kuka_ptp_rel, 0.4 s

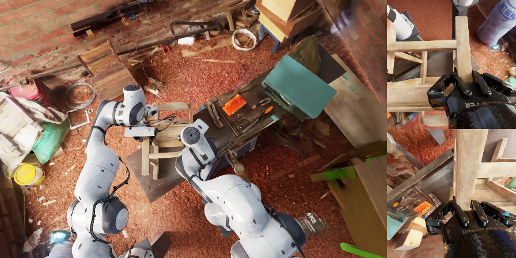R joints -7 -35 7 -166 -5 143 30, 370 -305 259, 20 -11 -97, 50 87 0, 39. L joints -19 42 -27 -69 11 80 -17, 477 -95 258, -42 24 -88, 50 87 -1, 38. Camera 106 -148 1389, 25 -16 -95, -54 -84 0

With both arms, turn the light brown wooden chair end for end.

R: PTP_REL {A1 1.45, A2 -4.15, A3 -0.20, A4 4.70, A5 0.83, A6 -8.92, A7 -0.54}
R: GRIP(0.0)
L: PTP_REL {A1 0.09, A2 -2.16, A3 0.15, A4 3.62, A5 -1.02, A6 -5.48, A7 0.30}
L: GRIP(0.0)
